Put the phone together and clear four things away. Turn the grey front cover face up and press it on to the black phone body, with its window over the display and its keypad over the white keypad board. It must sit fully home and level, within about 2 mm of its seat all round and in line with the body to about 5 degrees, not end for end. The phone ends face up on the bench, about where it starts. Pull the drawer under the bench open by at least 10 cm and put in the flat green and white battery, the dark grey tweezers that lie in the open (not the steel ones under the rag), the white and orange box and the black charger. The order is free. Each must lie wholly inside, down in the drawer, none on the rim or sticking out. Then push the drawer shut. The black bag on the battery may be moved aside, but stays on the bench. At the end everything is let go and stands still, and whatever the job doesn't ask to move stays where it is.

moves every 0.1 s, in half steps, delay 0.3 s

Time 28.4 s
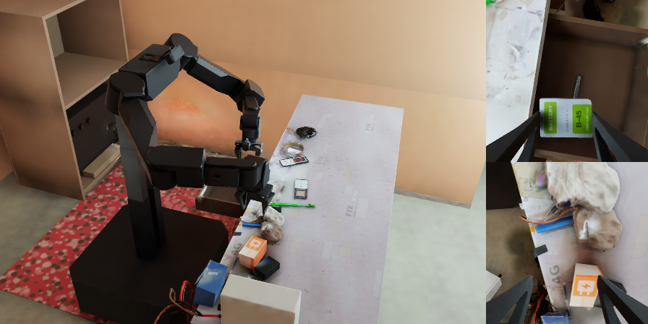C534 R516763562496600491590499457069e447705562 L508778648492592461402500521055e517741748

R496562500506508504500e517518511 L467610469500504506490
R492536503e505498502 L468596478500502506490
R487518494 L467578474500504506490
R498500494 L471550466499506503490
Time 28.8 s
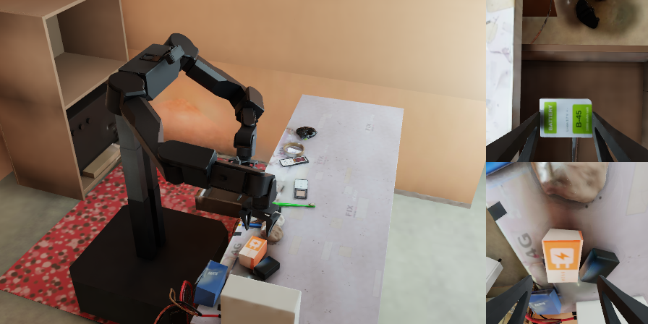C534 R518770551494599484588498453069e453703565 L505791639491591459404503528055e517742737

R500498494 L467536463497504503490
R499500496 L463520464495506504490
R497502497 L462514467498506505490
Re502486499 L464508466497506503490
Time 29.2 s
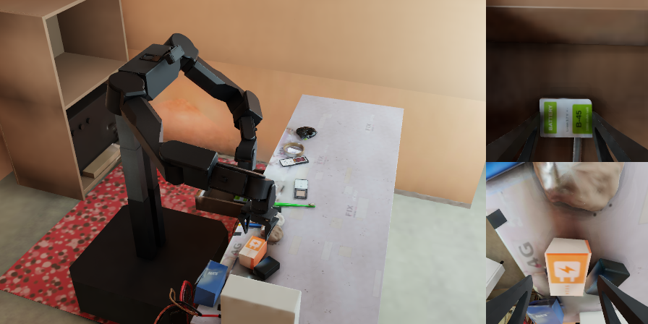C534 R517773551492599485588500453069e454704566 L505805640491591461404502527055e515747736

Re502486499 L464508466497504503490
R496496495 L465508468
R503496501 L464508471500506504490
L464508471500506504490
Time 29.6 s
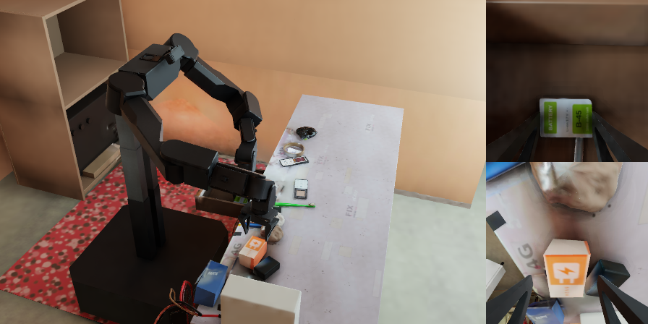C534 R517774551491598485588501453069e455703566 L505807640490591460404502528055e514747736

L465508468500504504490
L465508468498504505490
L465508468498504505490
L466508470
L466508470
L466508470500504504490
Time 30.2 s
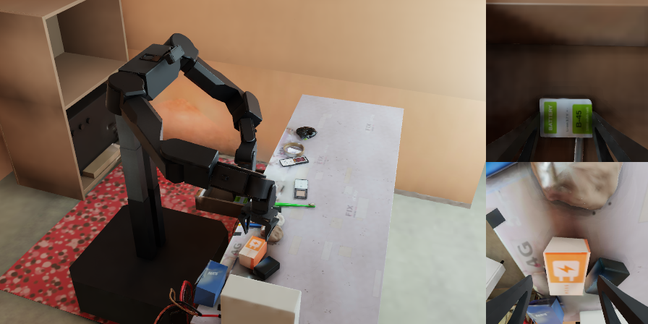C534 R517773551491598485588500453069e455702566 L505807640490591460404502528055e514747736

L466508470500504504490
L466508470498506505490
L464508471498506505490
R501500502500498500530 L466508472500504504515
